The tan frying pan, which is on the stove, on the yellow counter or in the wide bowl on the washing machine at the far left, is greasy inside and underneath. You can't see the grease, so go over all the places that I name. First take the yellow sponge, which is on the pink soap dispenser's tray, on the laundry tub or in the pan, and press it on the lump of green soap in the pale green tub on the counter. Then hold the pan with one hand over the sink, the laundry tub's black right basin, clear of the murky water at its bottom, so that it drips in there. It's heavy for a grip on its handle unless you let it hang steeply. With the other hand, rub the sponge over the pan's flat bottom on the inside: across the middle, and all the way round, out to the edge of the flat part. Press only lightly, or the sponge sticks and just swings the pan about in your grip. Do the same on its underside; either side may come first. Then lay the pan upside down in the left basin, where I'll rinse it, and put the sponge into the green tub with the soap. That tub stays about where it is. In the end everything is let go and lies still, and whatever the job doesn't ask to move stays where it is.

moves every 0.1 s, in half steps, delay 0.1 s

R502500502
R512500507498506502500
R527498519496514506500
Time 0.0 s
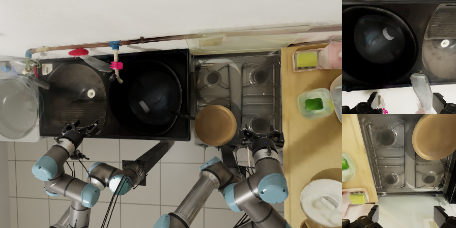C601 R545725230502587549400501503087 L360727232500587548400499502087

R546498532493522510500
R564500547489532513500
R583504562487540517500
R600510577485550519500
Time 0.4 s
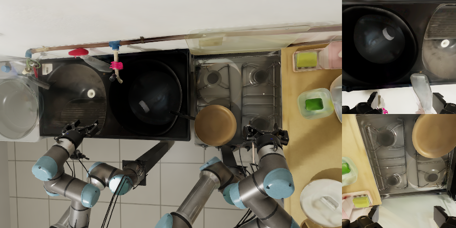C601 R550725233503589546401497511087 L360727232500587548400499502087

R615518592483558521500
R628530608481564521500
R638544621479570521500
R645558633479576519500
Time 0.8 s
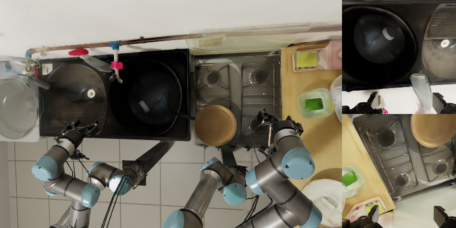C601 R563727243505592539406491534087 L360727232500587548400499502087

R650576643479580517500
R650594651479584515500
R648612657479586513500
R644628659480586509500
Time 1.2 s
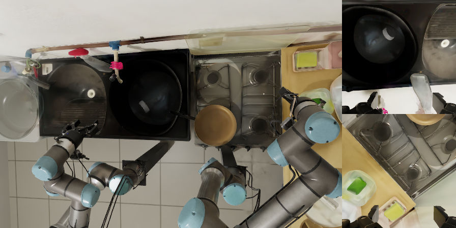C601 R581735260508596528423488563087 L360727232500587548400499502087

R636642657482584507500
R626654654484582503500
R616664646484580501500
R603668637486576499500
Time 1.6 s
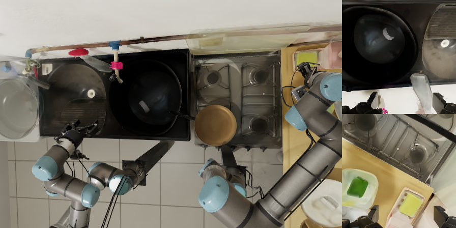C601 R597751278512598516451492587087 L360727232500587548400499502087

R589666626488570497500
R576660612490564495500
R563648597492556494500
R550630580494546492500
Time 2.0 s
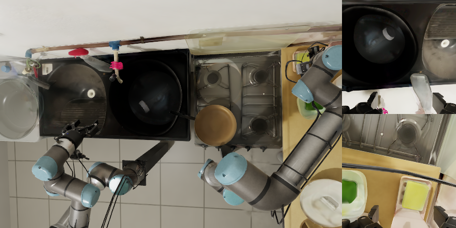C601 R609770294517598506479497598087 L360727232500587548400499502087

R537606562496536494500
R526578545498526494500
R516552529498516496500
R509530518500510498500
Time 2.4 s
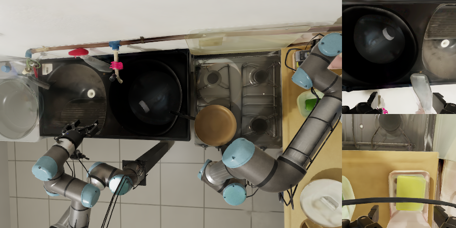C601 R614784301520598501495500600087 L360727232500587548400499502087

R505516510
R502508506
R500504504
R500502504
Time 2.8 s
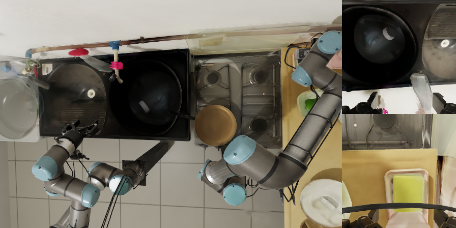C601 R614786303520598500498500600087 L360727232500587548400499502087

hold
hold
hold
hold
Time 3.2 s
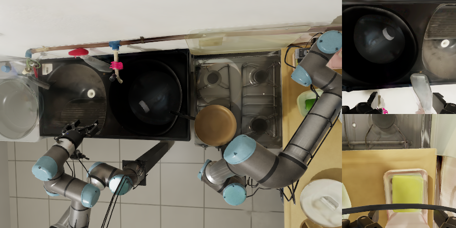C601 R615787303520598500498500600087 L360727232500587548400499502087

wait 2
R504536504
R507606514498498500500
R509642516
R507628512
R502592506
R500554502
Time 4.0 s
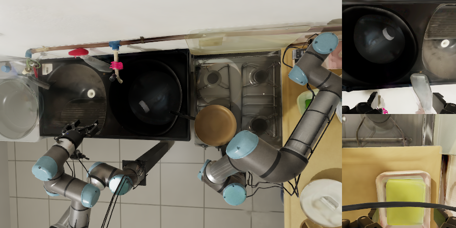C601 R616799305521598500498500600087 L360727232500587548400499502087

R500528500
R498516498
R498508498
R498506498
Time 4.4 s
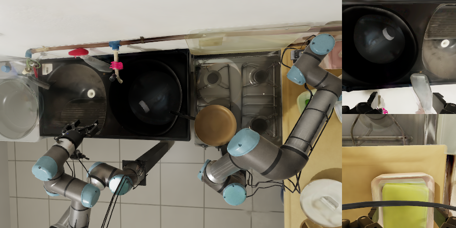C601 R616804306521598500498500600087 L360727232500587548400499502087

hold
hold
hold
hold
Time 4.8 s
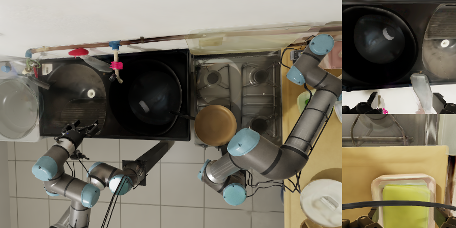C601 R616805305520598500498501600087 L360727232500587548400499502087

hold
R500498500500498500460
R500498500500498500460
R500498500500498500460
hold
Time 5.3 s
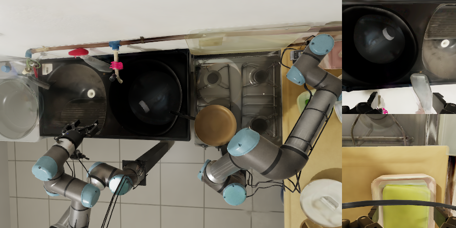C601 R615805305520598500497501600087 L360727232500587548400499502087

R500498500502500500460
R502498500502500500460
R502498500502500500460
R502498500500500500460
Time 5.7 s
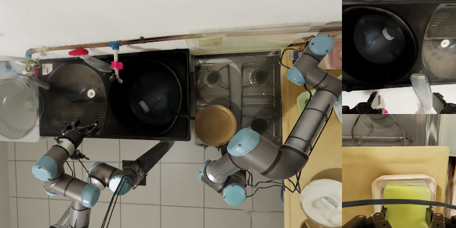C601 R615805305520598500497501600059 L360727232500587548400499502087

R502498500500500500460
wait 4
R500462496
R499424490
R501390478
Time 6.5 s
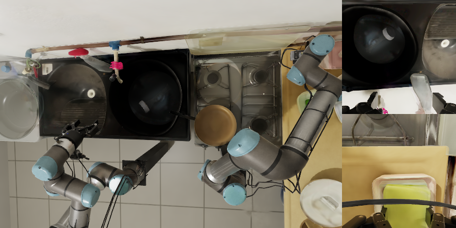C601 R616804305520598500497501600059 L360727232500587548400499502087

R500368470
R500358458
R500354452
R499352446
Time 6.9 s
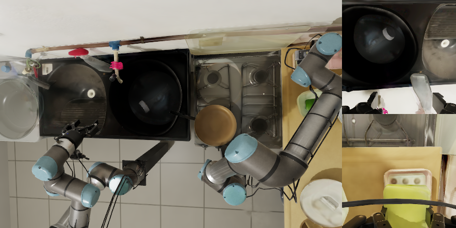C601 R616791303520598500497501600059 L360727232500587548400499502087

R499352444
R498388456
R498424470
R497458482
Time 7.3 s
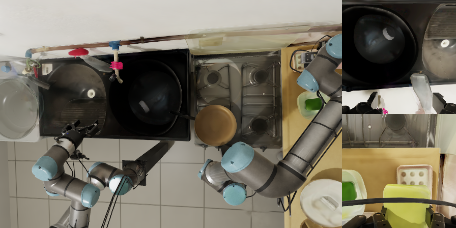C601 R616772296520598500497501600059 L360727232500587548400499502087

R498480492
R498490496
R500496498
hold
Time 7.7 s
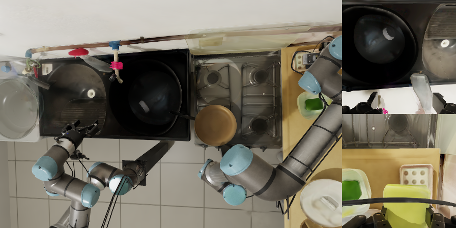C601 R616768294520598500497501600059 L360727232500587548400499502087

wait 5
R500504498498496500490
R502504496498492500490
R503508490496486500490
R507510486494480500490
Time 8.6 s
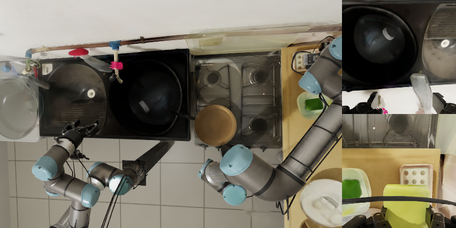C601 R616768294520598500495501600059 L360727232500587548400499502087

R509510482492472498490
R511510477490466499490
R513512473488460499490
R514514469486454501490
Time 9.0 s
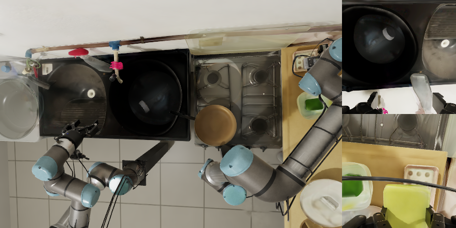C601 R617770292520598499484504599059 L360727232500587548400499502087

R514516465484448501490
R516518461484444501490
R516520459482438501490
R518522457482434503490
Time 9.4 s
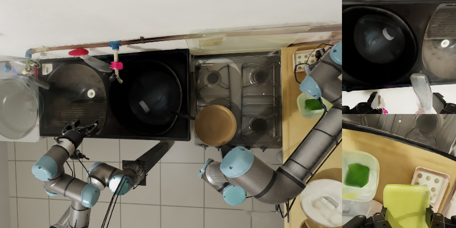C601 R618772288521598498464510593059 L360727232500587548400499502087

R518522453480432503490
R518524451478428503490
R517524449478426503490
R517526447476424505490
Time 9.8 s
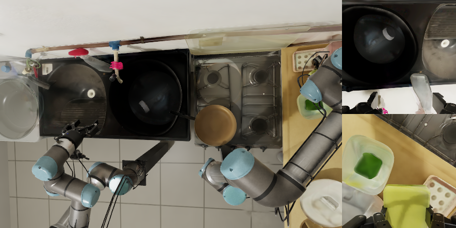C601 R621775283520598495439516578059 L360727232500587548400499502087

R517526445476422505490
R517526445476420507490
R515526443476418507490
R515526443476418507490
